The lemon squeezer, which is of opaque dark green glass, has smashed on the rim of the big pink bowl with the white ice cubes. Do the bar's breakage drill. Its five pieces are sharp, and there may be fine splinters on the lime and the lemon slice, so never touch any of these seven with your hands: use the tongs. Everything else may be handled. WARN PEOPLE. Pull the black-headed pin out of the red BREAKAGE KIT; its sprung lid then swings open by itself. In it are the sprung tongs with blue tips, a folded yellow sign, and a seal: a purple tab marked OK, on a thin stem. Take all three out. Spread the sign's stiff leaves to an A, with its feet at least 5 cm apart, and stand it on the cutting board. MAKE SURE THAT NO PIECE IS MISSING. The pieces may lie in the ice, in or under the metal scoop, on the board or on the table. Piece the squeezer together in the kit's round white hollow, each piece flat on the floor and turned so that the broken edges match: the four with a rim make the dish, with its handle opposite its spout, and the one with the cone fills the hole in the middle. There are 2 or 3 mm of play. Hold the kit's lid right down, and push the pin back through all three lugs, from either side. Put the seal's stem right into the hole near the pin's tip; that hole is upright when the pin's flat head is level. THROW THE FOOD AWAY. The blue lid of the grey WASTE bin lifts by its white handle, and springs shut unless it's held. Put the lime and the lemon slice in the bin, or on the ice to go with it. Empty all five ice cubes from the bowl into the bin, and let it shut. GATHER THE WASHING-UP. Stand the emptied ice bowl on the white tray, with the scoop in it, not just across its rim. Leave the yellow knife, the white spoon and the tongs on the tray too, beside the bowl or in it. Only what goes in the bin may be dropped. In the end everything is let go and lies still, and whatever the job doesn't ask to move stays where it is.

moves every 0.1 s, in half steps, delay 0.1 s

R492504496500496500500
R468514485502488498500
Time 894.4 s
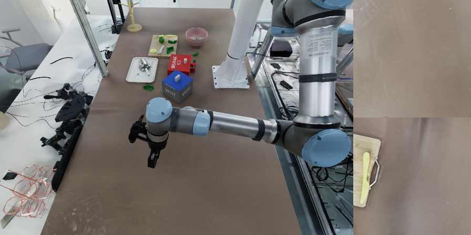C554 R491686717492600499484499599088 L481683332489599495523507597087

R429528464504472498500
R384546432508454496500
R341566393510436496500
R303586346512418494500
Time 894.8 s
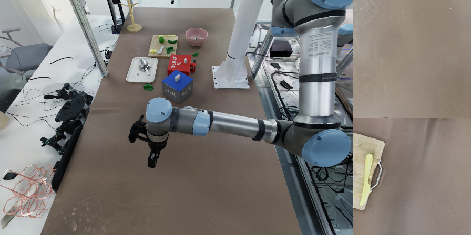C554 R484689714493600500475498597088 L481683332489599495523507597087

R338572367508432496500
R322584321510420494500
R372562360506442496500
R352578304506426494500
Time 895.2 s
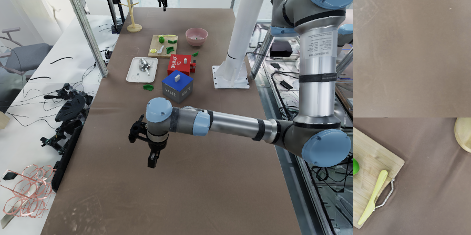C554 R463699697495600502446495584088 L481683332489599495523507597087

R389560343504444496500
R369578278506426494500
R402560321504442496500
R388578249504424496500
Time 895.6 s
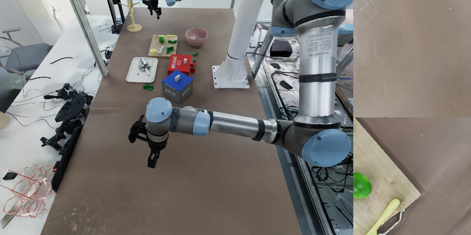C554 R448707676496600503426495567088 L481683332489599495523507597087

R418560298502440496500
R414574225502424496500
R437556282502440496500
R441566212502426496500
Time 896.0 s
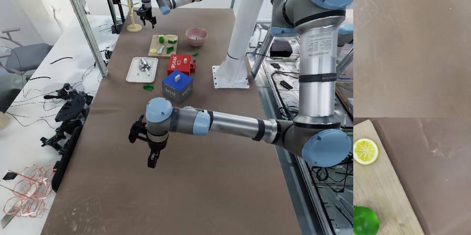C554 R436715649497600504410496543088 L481683332489599495523507597087

R461548273500442496500
R469556209500428496500
R483540272500446496500
R495544216498434496500
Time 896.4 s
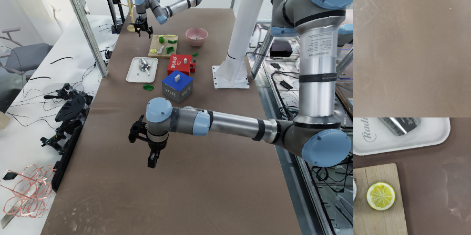C554 R430722619498600504402498518088 L481683332489599495523507597087

R501532282498450496500
R518534237496440496500
R518524299498454498500
R531522267496448498500
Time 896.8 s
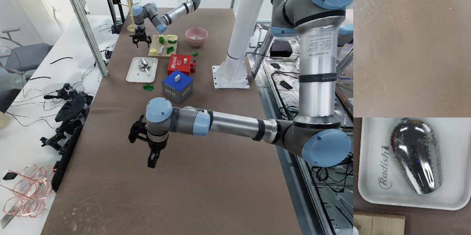C554 R430727590499600503400499494088 L481683332489599495523507597087

R543518259496446498500
R547514266496448498500
R544508307496456498500
R532504365498470498500
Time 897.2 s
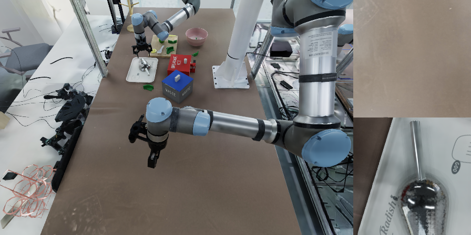C554 R434730563500600501404500473088 L481683332489599495523507597087

R521502417498482500500
R513500456500490500500
R507500476
R504500486
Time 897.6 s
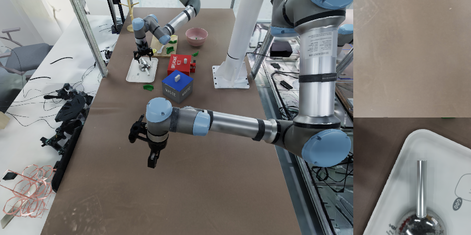C554 R437730551500600500407500464088 L481683332489599495523507597087

R502500492
R502500494
R502500496
R502500496
R502498496
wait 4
R502508490498500500460
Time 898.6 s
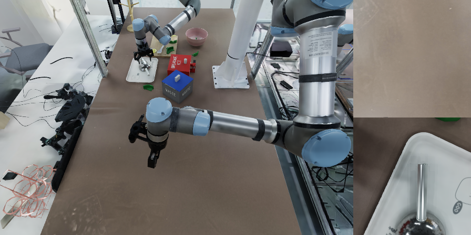C554 R437730550500600501407500463088 L481683332489599495523507597087

R503516482498500500460
R505524474498500500460
R507528474
R507530474500502500470
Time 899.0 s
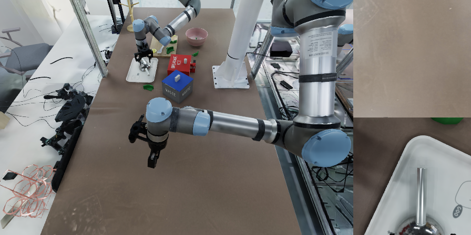C554 R438731548500600500407500463065 L481683332489599495523507597087

R507532476500502500484
R507532476500502500494
R505530478500500500494
R505528480
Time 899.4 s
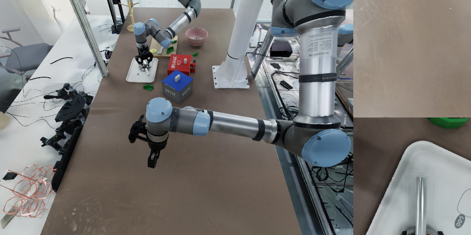C554 R439735544500600500407500463043 L481683332489599495523507597087

R503526482
R504524484
R504522486
R504518488
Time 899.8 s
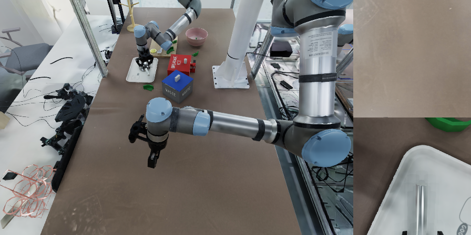C554 R439738542500600500407500463042 L481683332489599495523507597087

R502518492
R502518494
R500518496
R500516498
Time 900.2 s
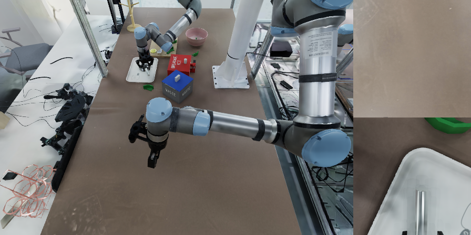C554 R440740541500600500407500463042 L481683332489599495523507597087

R500516500
R500514500
R500512500
R500512500
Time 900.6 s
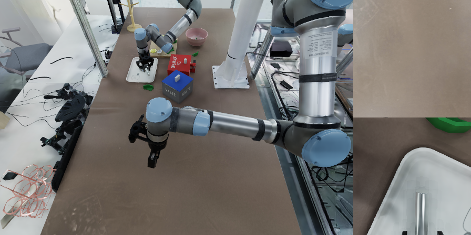C554 R440742541500600500407500463042 L481683332489599495523507597087

R500510500
R500510500
R500510500
R500510502
